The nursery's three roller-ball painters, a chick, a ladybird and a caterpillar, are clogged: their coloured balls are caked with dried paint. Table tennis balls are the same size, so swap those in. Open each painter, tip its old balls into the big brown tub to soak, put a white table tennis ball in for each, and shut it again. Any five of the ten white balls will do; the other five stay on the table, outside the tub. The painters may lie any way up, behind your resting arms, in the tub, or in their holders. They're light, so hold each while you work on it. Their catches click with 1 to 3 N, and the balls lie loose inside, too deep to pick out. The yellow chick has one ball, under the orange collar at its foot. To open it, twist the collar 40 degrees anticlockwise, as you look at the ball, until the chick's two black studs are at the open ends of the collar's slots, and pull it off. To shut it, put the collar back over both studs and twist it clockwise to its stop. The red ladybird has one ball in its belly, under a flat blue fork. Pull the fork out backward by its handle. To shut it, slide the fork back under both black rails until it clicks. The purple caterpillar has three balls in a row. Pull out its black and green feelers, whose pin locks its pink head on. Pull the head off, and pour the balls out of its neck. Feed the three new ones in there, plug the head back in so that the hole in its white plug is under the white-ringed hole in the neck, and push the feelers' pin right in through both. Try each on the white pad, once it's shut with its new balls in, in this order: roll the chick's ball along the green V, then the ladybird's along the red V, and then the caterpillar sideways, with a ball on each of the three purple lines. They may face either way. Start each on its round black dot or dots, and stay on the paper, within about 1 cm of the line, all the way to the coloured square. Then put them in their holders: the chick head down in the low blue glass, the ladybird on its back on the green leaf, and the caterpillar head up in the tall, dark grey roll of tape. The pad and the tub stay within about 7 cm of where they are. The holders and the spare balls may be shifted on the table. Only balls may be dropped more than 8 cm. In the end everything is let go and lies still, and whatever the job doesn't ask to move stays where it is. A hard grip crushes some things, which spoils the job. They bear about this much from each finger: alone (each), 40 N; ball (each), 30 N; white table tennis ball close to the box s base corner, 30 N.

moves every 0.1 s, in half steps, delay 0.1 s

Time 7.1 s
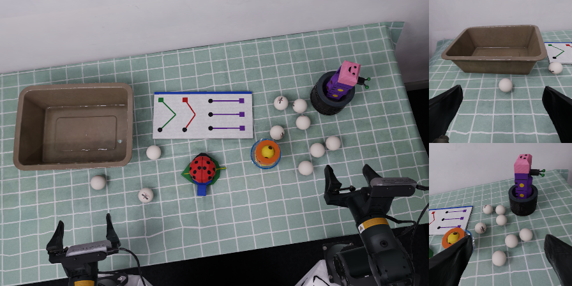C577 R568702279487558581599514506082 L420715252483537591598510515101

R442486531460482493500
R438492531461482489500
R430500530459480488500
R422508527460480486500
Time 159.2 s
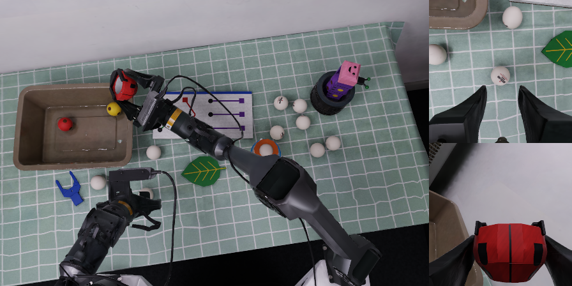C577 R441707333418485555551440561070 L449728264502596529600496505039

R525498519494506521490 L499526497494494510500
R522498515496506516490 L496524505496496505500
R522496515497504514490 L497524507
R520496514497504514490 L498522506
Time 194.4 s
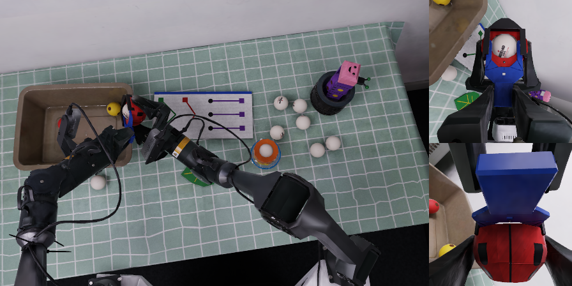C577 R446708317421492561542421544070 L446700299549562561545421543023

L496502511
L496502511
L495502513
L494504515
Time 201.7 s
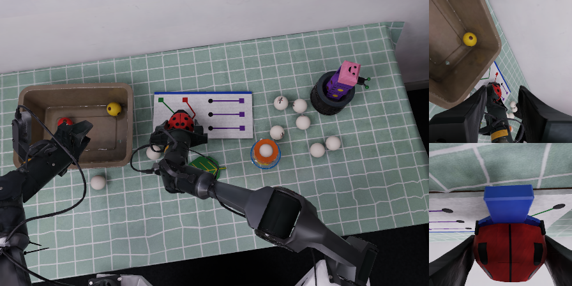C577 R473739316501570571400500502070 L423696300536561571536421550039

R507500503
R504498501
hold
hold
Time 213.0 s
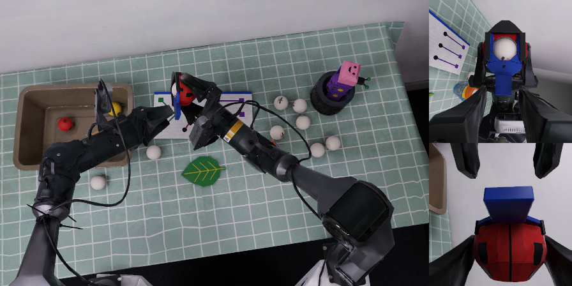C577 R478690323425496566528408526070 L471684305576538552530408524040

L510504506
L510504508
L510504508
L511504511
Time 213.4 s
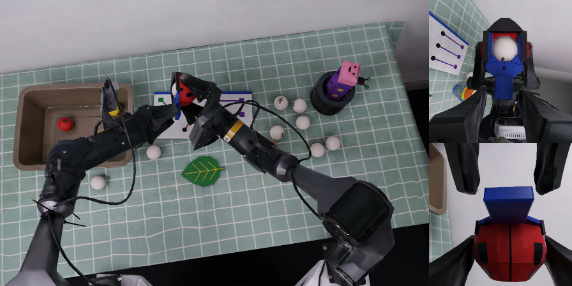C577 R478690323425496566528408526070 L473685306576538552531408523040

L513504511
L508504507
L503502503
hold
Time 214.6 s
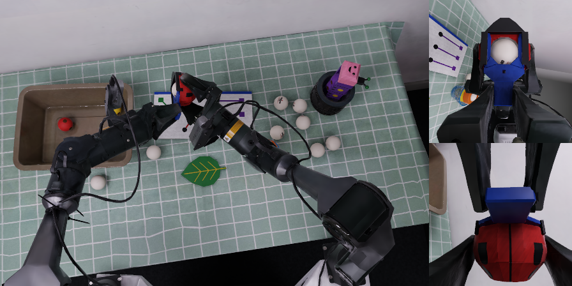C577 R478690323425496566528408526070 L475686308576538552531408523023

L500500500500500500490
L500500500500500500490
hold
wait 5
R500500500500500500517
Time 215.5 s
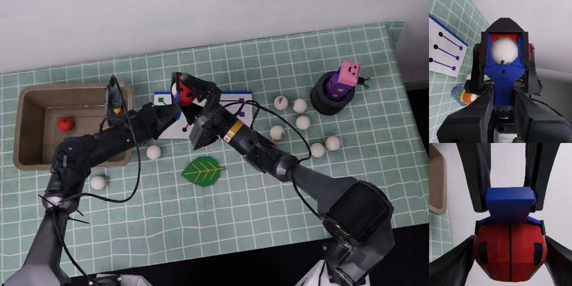C577 R478690323425496566528408526070 L475686308576538552531408523023

R500500500500500500517
R500500500500500500511
hold
hold
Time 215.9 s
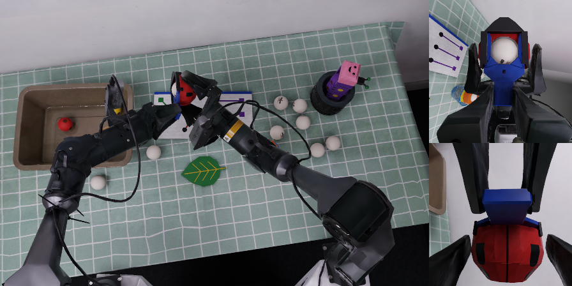C577 R478690323425496566528408526086 L475686308576538552531408523023

hold
R519504484
R539506468
R557502460501502498500 L489496489501504509490
R564496459 L478492478503508519490
R563474488506508496500 L472492467502510527490
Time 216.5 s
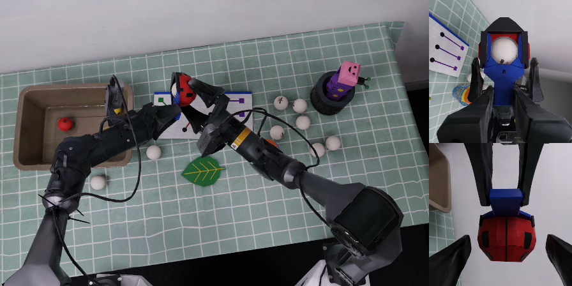C577 R484690317425496566528408527086 L474687307575542551535409523023

R558456517509512495500 L468490457501512530490
R550450531507512492500 L470494456500512528490
R549452539506514490500 L473502455497510529490
R548448543507514488500 L473508455494510530490
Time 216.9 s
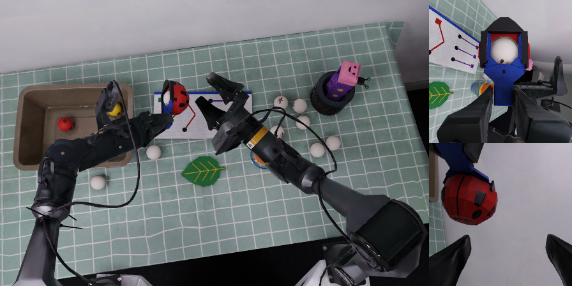C577 R493681321430494571529407521086 L469686301571553547550416520023

R548448543507514488500 L473512455493508529490
R550448542507516488500 L474516453490508530490
R555450541505516487500 L474522451488508530490
R555452539504516489500 L479522451488508530490
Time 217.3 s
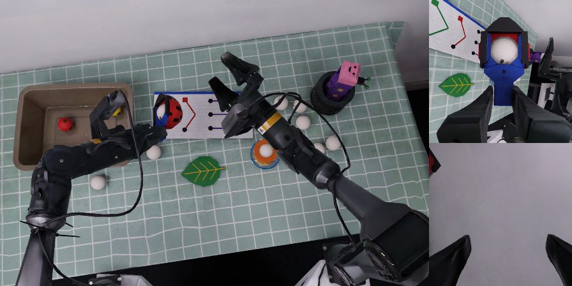C577 R501672328436495577527405516086 L465690294563566541564426521023

R564460539503518488500 L482526448486508529490
R570466536503520488500 L485530447484506528490
R570472534500520489500 L484532448484506528490
R552512527498514495500 L485542445482506529490
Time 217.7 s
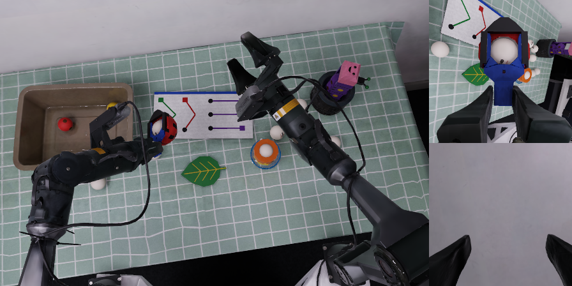C577 R512665335445496583525404512086 L463694286553578532576439523023

R532552521494508498500 L488550439479506530490
R516564513496502500500 L489542446481504527490
R494580504492498503500 L490542449483504526490
R476584495493492506500 L490542449483504526490
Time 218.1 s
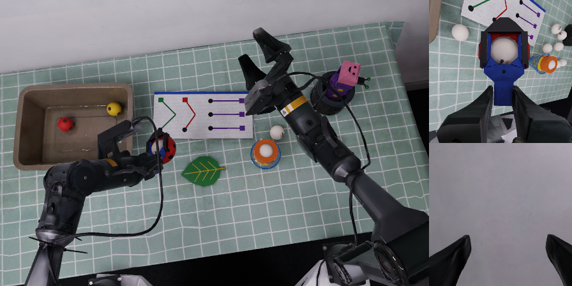C577 R515671337447497585525404512086 L462701278542588521585453525023

R463584490494490509500 L490546449483504528490
R456584480494488509500 L492548450483504528490
R454582475494488510500 L492550450484504530490
R456578474494488510500 L493550452484504530490
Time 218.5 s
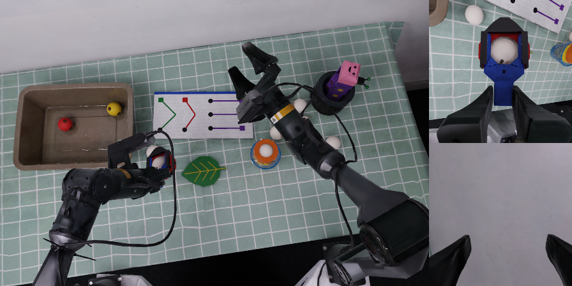C577 R508683335442496581529406517086 L463709270530595512592468524023

R472554483495492507500 L495558448486504535490
R489530489 L495568447486506542490
R500514496 L491552462489502532490
R501512496 L493552476499502534490
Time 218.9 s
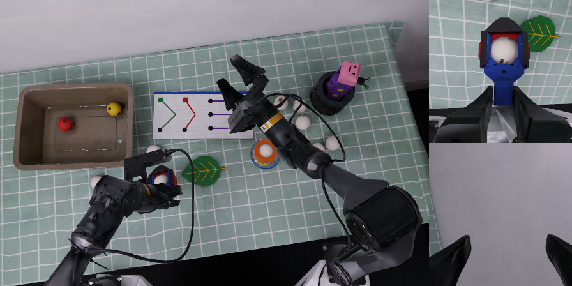C577 R504689333439495579532407519086 L464718261512599503597488520023

R503514497 L499558480504502538490
R503514497 L512564492515504543490
R503512499 L519562506525504540490
R500510500 L537548526536502529490
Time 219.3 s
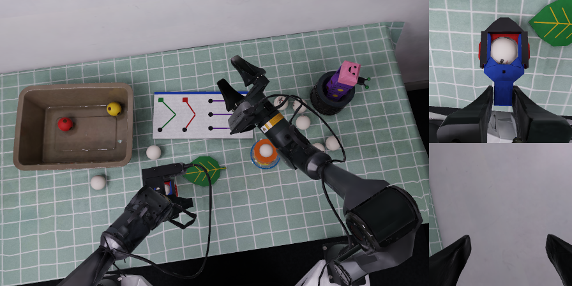C577 R504689332439496579532407519086 L466727258491599508598508516023

R500506500 L549538539543502521490
L562526549544502509490
L566514550542502502490
L561506546536502497490
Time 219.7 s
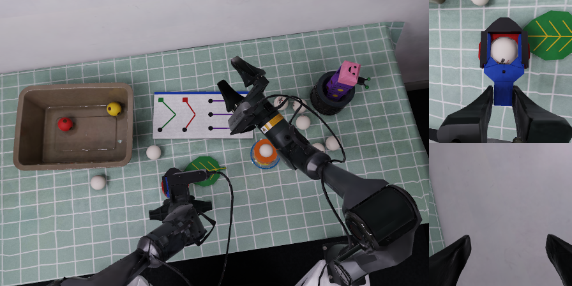C577 R504690332439496579531407520086 L475732263482594529598513516023

L554500539528502494490
L545496533523502492490
L539496526520502493490
L532496523516502493490
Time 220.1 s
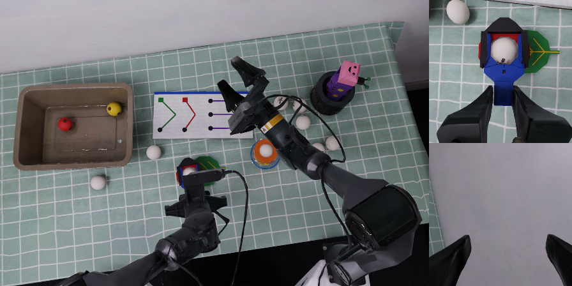C577 R504690332439496579531407520086 L483733268486590541598508516023

L527496519513502494490
L523496518512502496490
L519496516512502496490
L519496516510502496490
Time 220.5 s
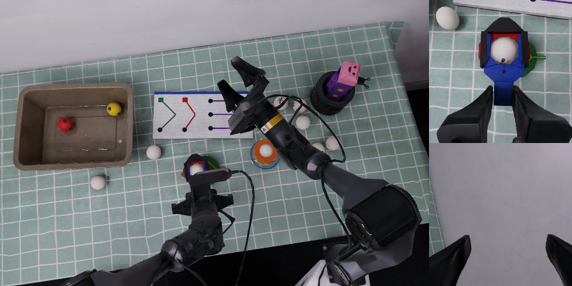C577 R504690332439496579531407520086 L487733270489588546599505515023

L519496516510502496490
L518496514508502497490
L511496511507500499490
L507496509
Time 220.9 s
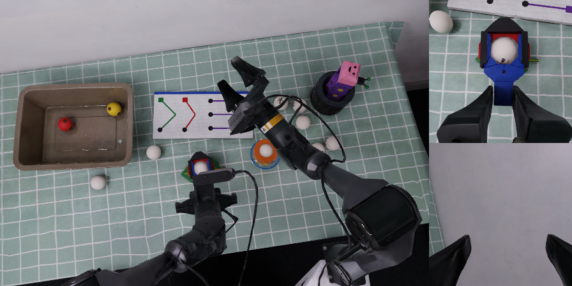C577 R504690332439496579531407520086 L489733271490587548599503514023

L503496508
L503496508
L503496508
L503498508
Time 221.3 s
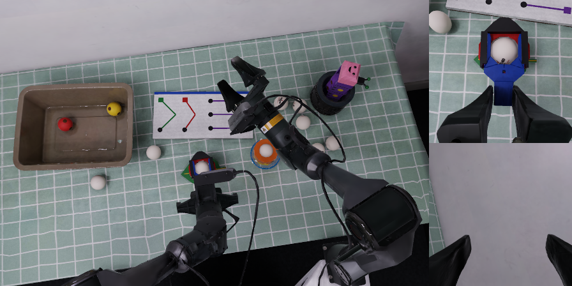C577 R504690332439496579531407520086 L489733271491587549599503515023

L501498507
L500498504
hold
hold
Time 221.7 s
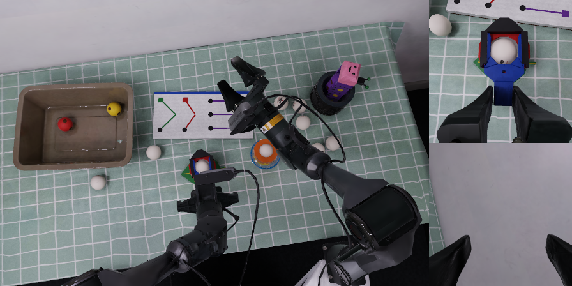C577 R504690332439496579531407520086 L489732272490586550599503514023

hold
L500510500
L498518499500502500490
L499522497
L495520496
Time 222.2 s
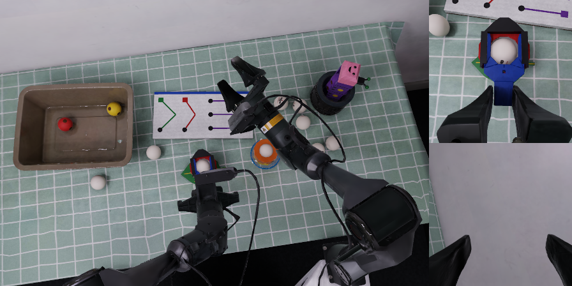C577 R504690332439496579531407520086 L490734272492586551599502514023

L495520496
L495520496
L493522497
L493522495
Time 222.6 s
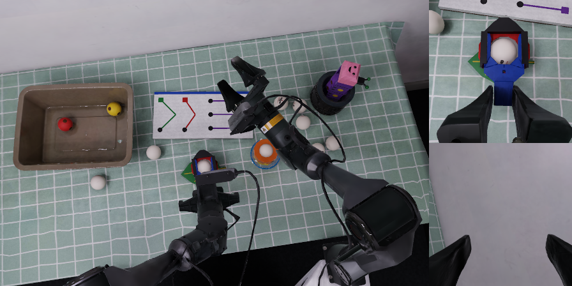C577 R504690332439496579532407520086 L490736272492586551599501513023

L493518495
L493512495
L493508495
L493506495
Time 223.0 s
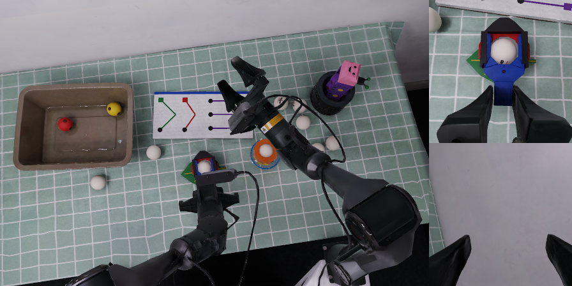C577 R504690332439496579532407520086 L490738272492586551599501513023

L493506495
L494506498
L496504499
hold
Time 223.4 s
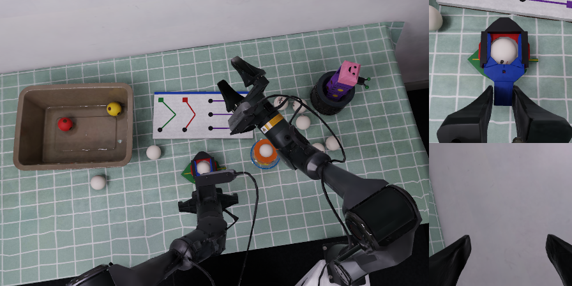C577 R504690332439496579532407520086 L490738272492586550599502513023

hold
hold
R512502498495504507490 L500500500500500500518
R521504496490510513490 L500500500500500500518
R539508490484516524481 L500500500500500500511
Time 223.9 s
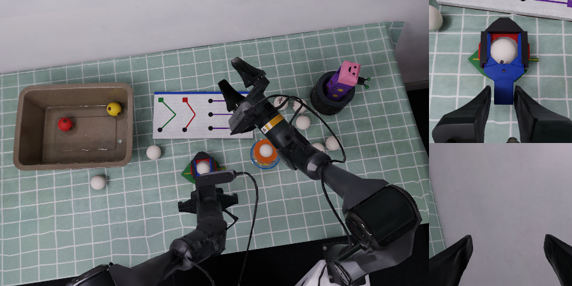C577 R506691332441497581534408521077 L490738272492586550599502513039

R550504488483520532484
R560500485483524536491 L501486492
R564498485483526536500 L502470484
R571498485483528536500 L501456475
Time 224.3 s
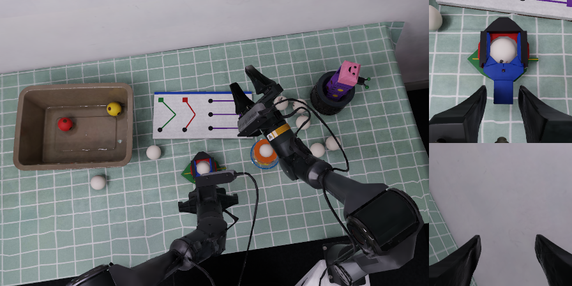C577 R515694330453497588552418525061 L490738271492586550599502513040

R573500484483528536500 L499444470
R578500484486528535500 L480444468501498498500
R578500482486530535500 L461446467501498496500
R580500482486530535500 L436462472502498494500
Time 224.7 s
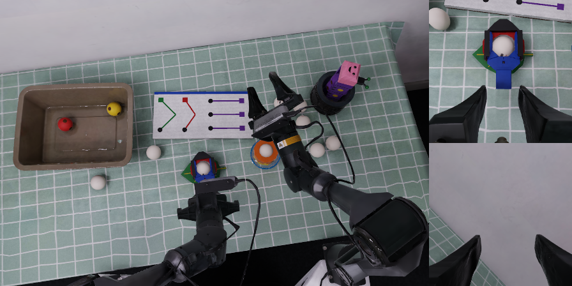C577 R528696327469499595570432522061 L489729266494586551599500512040

R580500482489530534500 L419478476502496494500
R555498487492520525500 L439488485502496494500
R553498485493520523500 L472492495
R561498483492524527500 L495492502
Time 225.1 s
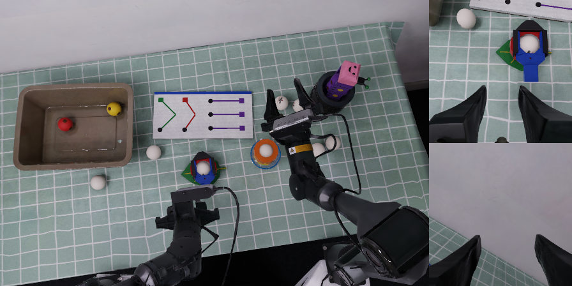C577 R539697325484501599582445514061 L478727262494585552599499513040

R575500480489528532500 L500492504
R583504481488530536500 L500492504
R579508480486530535500 L499492504
R575512478484528535500 L499494502
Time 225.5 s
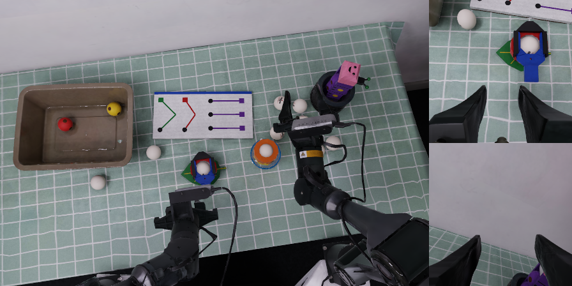C577 R551697322501505600592462501061 L478727262495585552599498513040

R578516477484528535500 L499496502
R576518476483528536500
R571520479485528537500
R566522479484526539500
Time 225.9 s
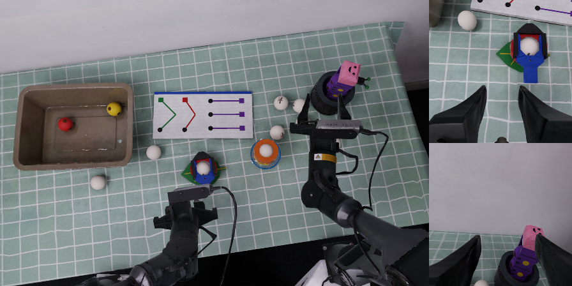C577 R564699318516514598597480487061 L478726263495585552599497514040

R563526487486524540500
R558526495488520536500
R539522500490514526500
R521514513494506515500
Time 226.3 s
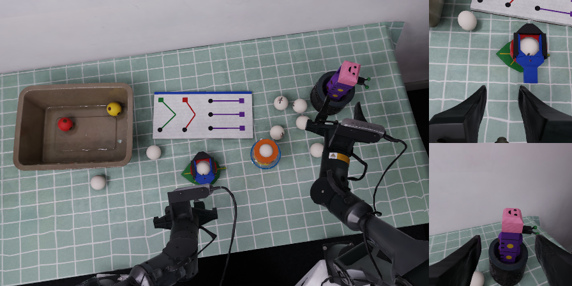C577 R574703316526524593596498474061 L478726263495585552599497514040

R510508523497500507500
R505502530
R498502532
R495502528
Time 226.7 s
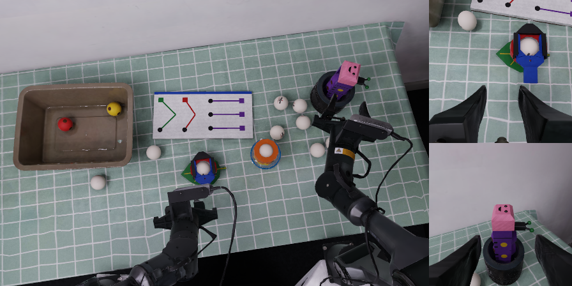C577 R577704319528526592596501471061 L478726263495585552599497514040

R496502526
R497504525
R497502525500496500500
R494502521
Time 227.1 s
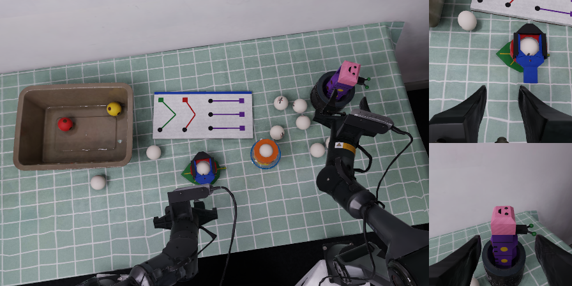C577 R578705322528526592596501471061 L478726263495585552599497514040

R493500517
R494498510
R493498508
R493498508
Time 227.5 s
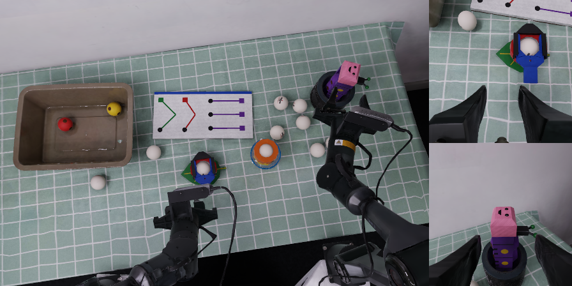C577 R578706323528526592596501471061 L478726263495585552599497514040

R493498508
R493498506
R496498505
hold
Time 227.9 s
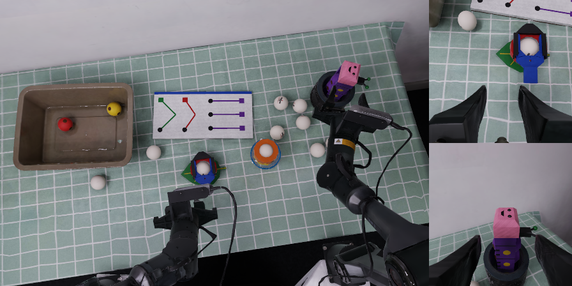C577 R577705323526526593596501473061 L478726263495585552599497514040

hold
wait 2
R504504517
R509510532
R511512543
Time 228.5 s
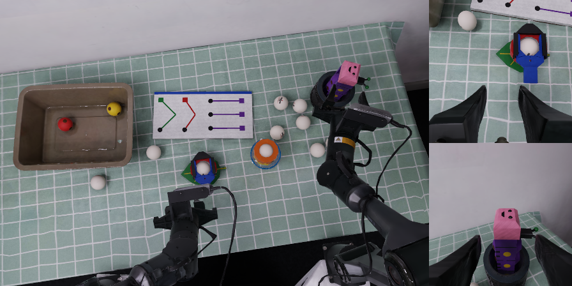C577 R578706326526527593596501473061 L478726263495585552599497514040

R510512545
R511512543
R510510539
R509506532
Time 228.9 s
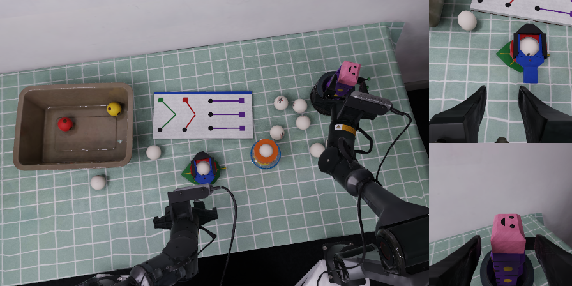C577 R580708333526527593596501473061 L478726263495585552599497514040

R503504519
R503502514
R503502514
R504502517
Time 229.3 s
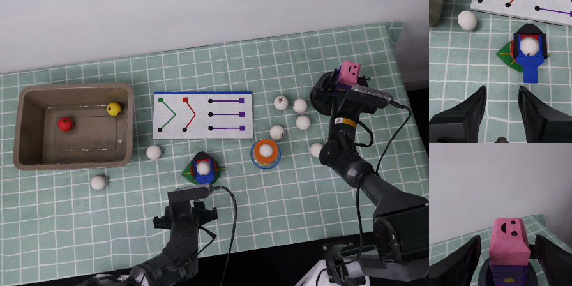C577 R581709337526527593596501473061 L478726263495585552599497514040

R506502517
R506502517
R505502515
R501502507
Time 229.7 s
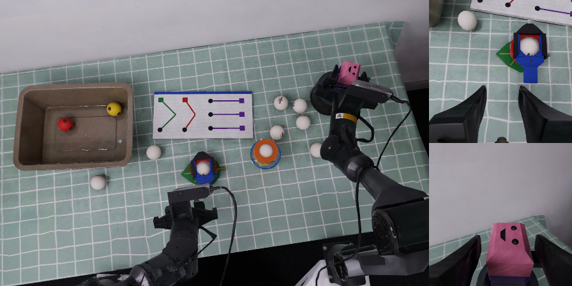C577 R582710339526527593596501473061 L478726263495585552599497514040

hold
hold
hold
hold
R500498500500500500490 L500494504497508503533
